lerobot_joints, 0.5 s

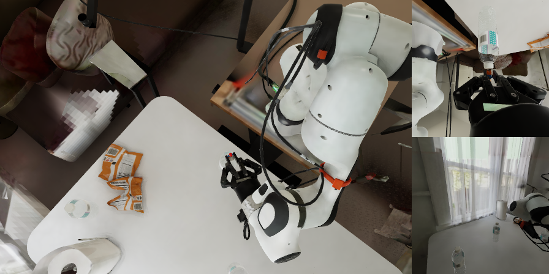R joints -25 -1 43 -139 -35 86 155, 307 -69 218, -47 -75 -47, 85 -53 -1, 22. Camera 508 -18 1145, -22 -16 -96, -59 80 0
{"j1.pos": -25.5, "j2.pos": -1.2, "j3.pos": 43.2, "j4.pos": -139.3, "j5.pos": -34.6, "j6.pos": 85.7, "j7.pos": 155.1, "grip.pos": 25}

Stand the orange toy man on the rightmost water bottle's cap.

{"j1.pos": -25.5, "j2.pos": -1.2, "j3.pos": 43.2, "j4.pos": -139.6, "j5.pos": -34.6, "j6.pos": 86.1, "j7.pos": 155.2, "grip.pos": 4}
